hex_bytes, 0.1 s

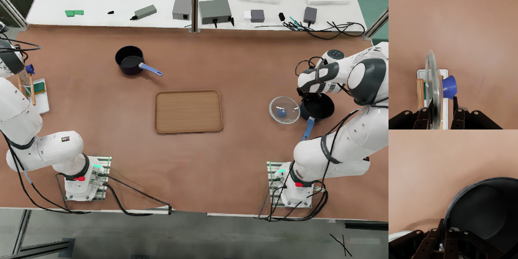R 627 1082 626, 8 100 -4, 85 -9 -51, 7. L -916 953 774, 9 100 3, 93 -9 35, 30. Camera 1153, 1 93 38, 100 -1 0

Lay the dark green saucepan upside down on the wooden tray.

81880D80E800800800FF37F97FF8007F88007FCA96
